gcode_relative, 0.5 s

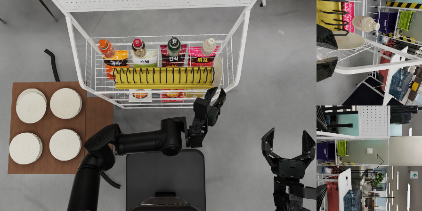R 319 -410 365, 100 -10 -1, -10 -100 0, 94. L 464 -230 189, 75 -46 -47, -32 -88 36, 15. Camera 313 -10 1097, 10 3 -99, -1 -100 -4

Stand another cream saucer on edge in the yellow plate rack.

T2 G91 G1 X29.8 Y64.7 Z1.2 A-9.2 B-1.8 C12.1 S15.1
